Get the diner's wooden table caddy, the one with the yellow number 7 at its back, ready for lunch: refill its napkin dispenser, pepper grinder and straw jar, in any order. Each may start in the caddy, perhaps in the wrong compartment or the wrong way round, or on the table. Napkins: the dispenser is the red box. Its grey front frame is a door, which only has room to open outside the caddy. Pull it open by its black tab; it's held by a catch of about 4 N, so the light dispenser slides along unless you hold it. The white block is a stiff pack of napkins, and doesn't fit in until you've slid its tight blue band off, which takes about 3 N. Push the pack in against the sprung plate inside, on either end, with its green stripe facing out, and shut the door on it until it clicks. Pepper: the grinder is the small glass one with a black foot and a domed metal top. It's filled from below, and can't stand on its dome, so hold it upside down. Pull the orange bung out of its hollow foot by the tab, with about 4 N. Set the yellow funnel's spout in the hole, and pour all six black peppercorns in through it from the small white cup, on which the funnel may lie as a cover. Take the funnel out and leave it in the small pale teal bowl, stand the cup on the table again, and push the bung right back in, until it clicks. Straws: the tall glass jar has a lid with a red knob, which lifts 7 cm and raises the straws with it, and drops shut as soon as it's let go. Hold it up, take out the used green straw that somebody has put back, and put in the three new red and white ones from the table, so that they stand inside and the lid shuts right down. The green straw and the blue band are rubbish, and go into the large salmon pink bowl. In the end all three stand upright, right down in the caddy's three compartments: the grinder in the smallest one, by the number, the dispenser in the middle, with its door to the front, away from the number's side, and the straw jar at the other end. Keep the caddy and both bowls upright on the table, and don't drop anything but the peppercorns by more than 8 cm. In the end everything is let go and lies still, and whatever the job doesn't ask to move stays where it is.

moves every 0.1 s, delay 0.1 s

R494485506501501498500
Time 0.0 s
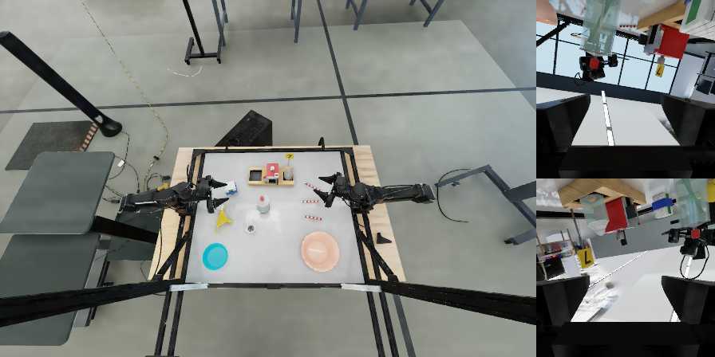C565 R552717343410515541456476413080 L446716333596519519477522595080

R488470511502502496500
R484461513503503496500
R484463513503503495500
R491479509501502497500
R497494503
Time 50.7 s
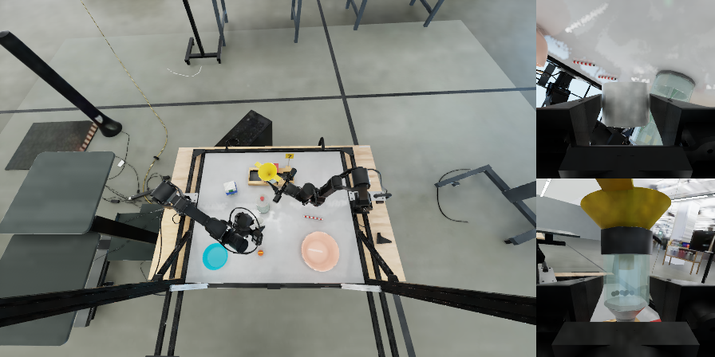C565 R497712351415486551553484583048 L483741298572555543435533568052

L471526495529511509490
L482514498517507505490
L493505500507502502490
hold
hold
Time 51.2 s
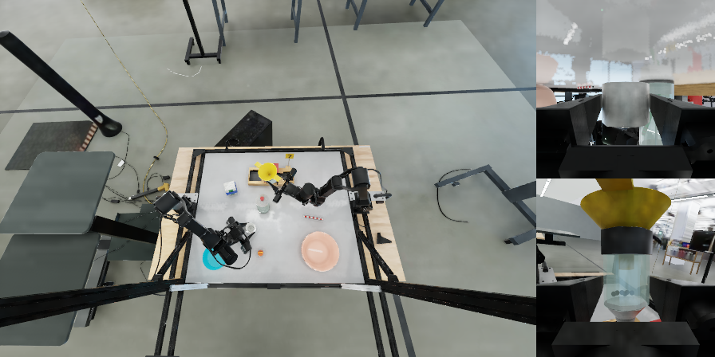C565 R497712351415486551553484583048 L473750296573547550444500583052

hold
hold
L500504500
L500507500
L500509500
L500506500
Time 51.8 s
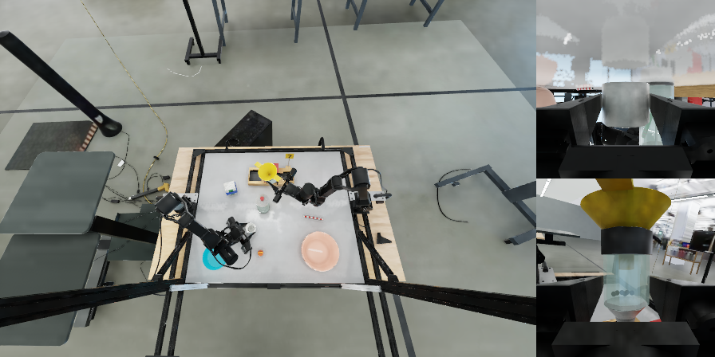C565 R497712351415486551553484583048 L473752296573546550444500583052

L500505500
L500504500
L500502500500500500521
L500500500500500500521
L500500500500500500519
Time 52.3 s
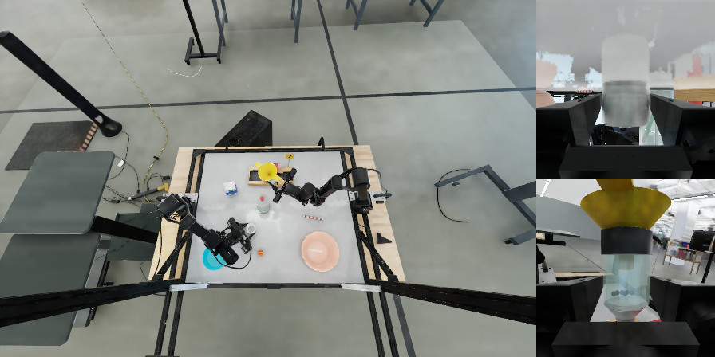C565 R497712351415486551553484583048 L473754296573546550444500583061

hold
hold
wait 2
L500487500
L499475500
L500481500
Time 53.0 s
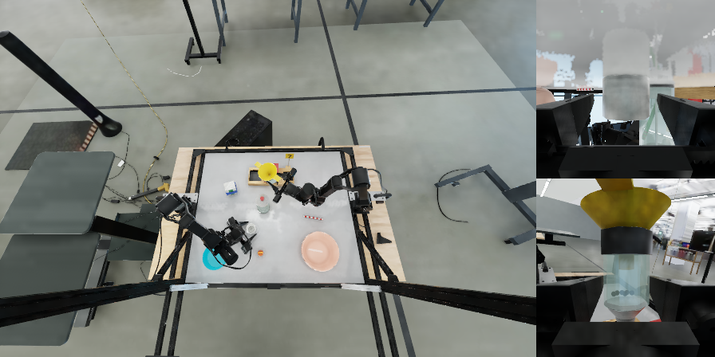C565 R497712351415486551553484583048 L473751296573546550443500582072

L500494500
hold
hold
hold
L500483508494497503470
L501465517487493506470
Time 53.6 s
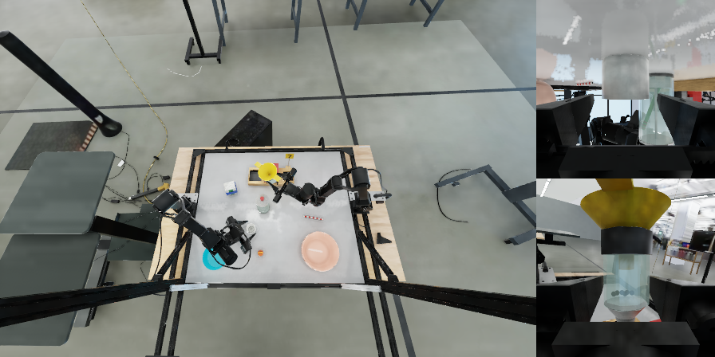C565 R497712351415486551553484583048 L473747296573547550443501582067

L500473513490495505481
L499492504497498502500
hold
hold
L502498502498499499500
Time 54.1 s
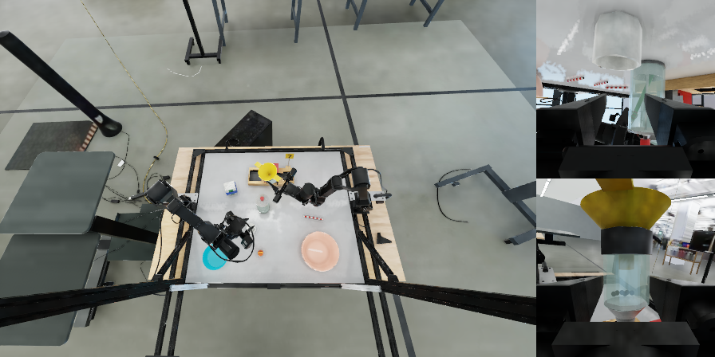C565 R497712351415486551553484583048 L473739300567556549438506578043

L506494506491495498500
L511488511481490495500
L516479517472485491500
L518471523465481488500
L519462528460478486500
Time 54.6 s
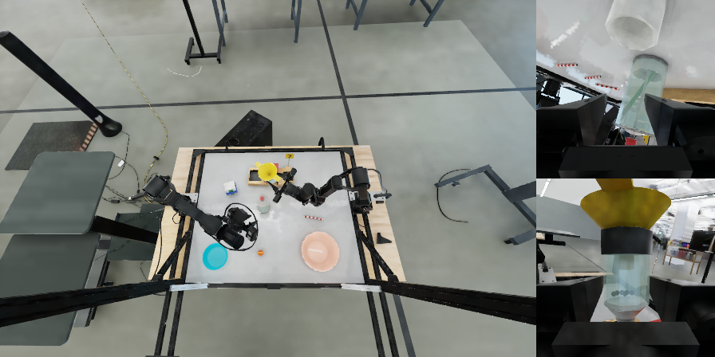C565 R497712351415486551553484583048 L478733305565563543428533561043

L517454533457477483500
L513446536456476481500
L507439539455477480500
L500434539457479479500
L492434537461481478500
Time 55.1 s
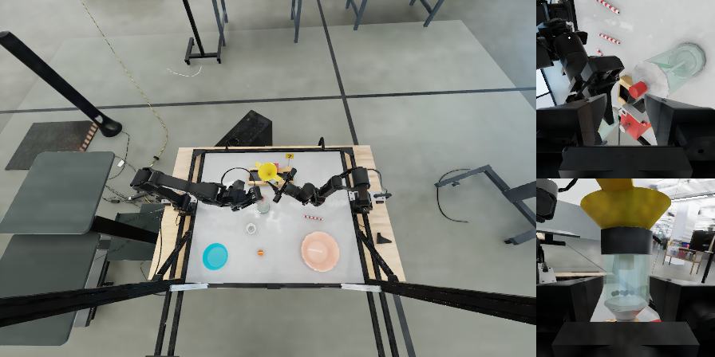C565 R497712351415486551553484583048 L485707323571567522435575485043

L486436532466484479500
L482443527470488482500
L482452520476492485500
L484464513483494489500
L490479507490496493500
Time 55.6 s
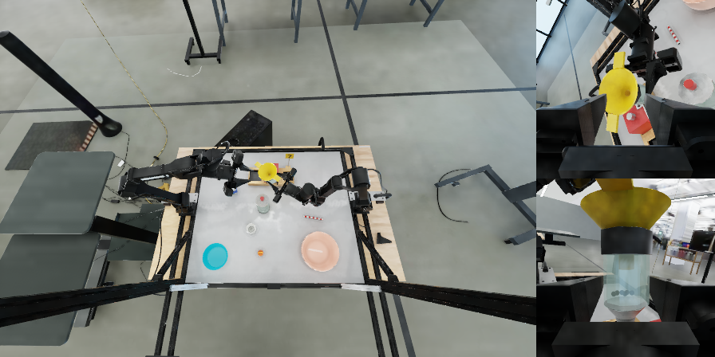C565 R497712351415486551553484583048 L478680338586550510469568433043

L496491503496498497500
hold
hold
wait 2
L501502501500501502500
L503508504499503505500
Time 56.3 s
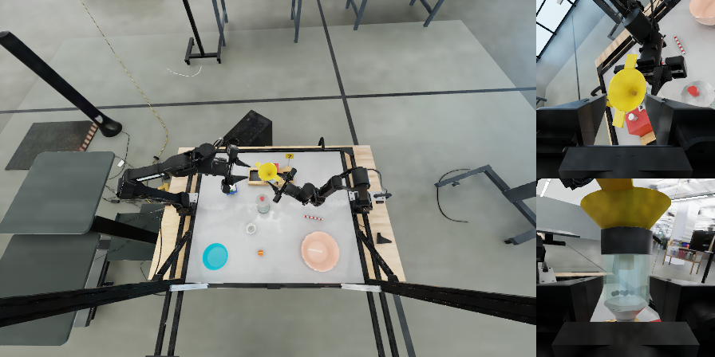C565 R497712351415486551553484583048 L476676339588547510474565429043

L506515508498506510500
L508522512496509513500
L508524516492511515500
L506524519489512514500
L503522522485512512500
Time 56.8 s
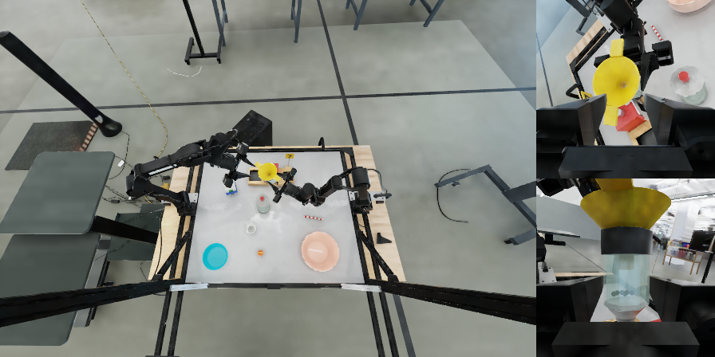C565 R497712351415486551553484583048 L479685345578563494453551428043

L501518523482511509500
L500513525481509505500
L499508525482507502500
L498504523483504500500
L498501518487502499500
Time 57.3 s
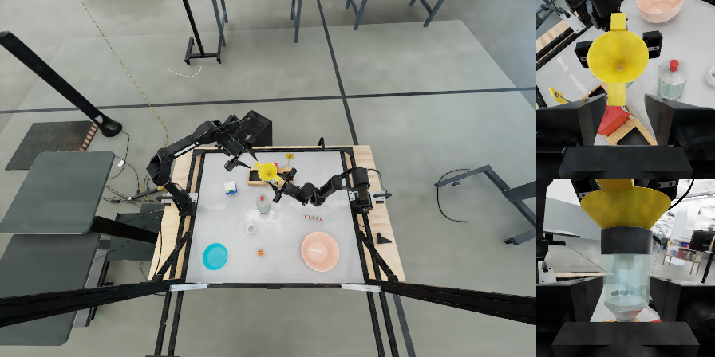C565 R497712351415486551553484583048 L479691358568563463438523425043

L499500512492501498500
L500500505497501499500
hold
hold
hold
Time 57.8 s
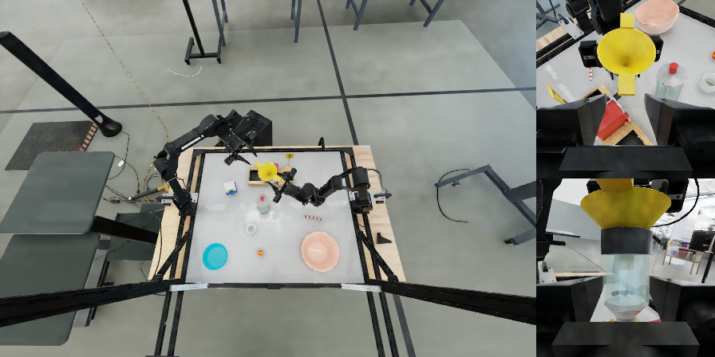C565 R497712351415486551553484583048 L479692362569558456438516424043

hold
L503501498503500500500
L505502494506500500500
L508506493504500500500
L510508494
L510509494
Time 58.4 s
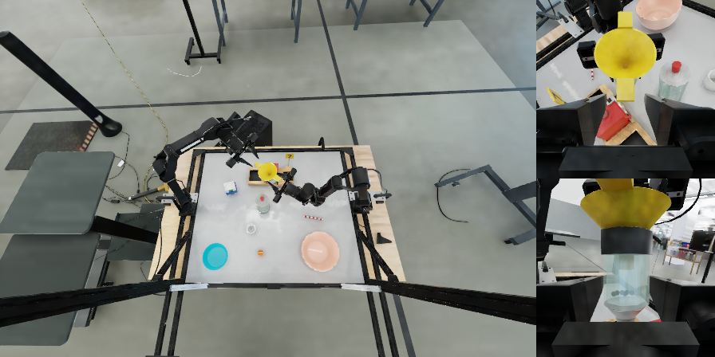C565 R497712351415486551553484583048 L481693360569560459437520425043

L508507495
L505505496
L503503497
L502502499500500500460
L500501500500500500460
